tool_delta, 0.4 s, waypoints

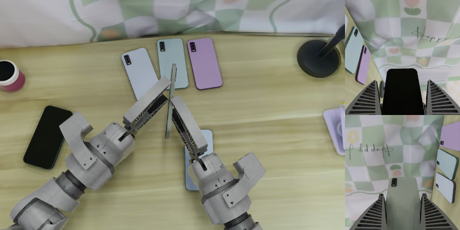R 25 625 220, -47 -5 88, -4 100 4, 70. L -4 621 256, 67 0 74, 5 -100 -5, 94. Camera 773, 3 95 32, 100 -3 0

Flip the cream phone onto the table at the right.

R501499500500501500484 L493503505499500500502
